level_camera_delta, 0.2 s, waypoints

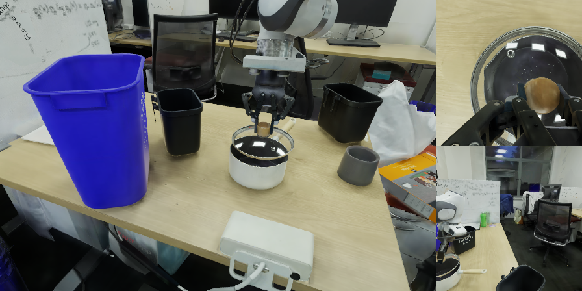R 128 319 598, -7 95 -30, -96 2 27, 36. Camera 465, 1 53 85, 100 -2 0

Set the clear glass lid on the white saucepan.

R492502502496501503464
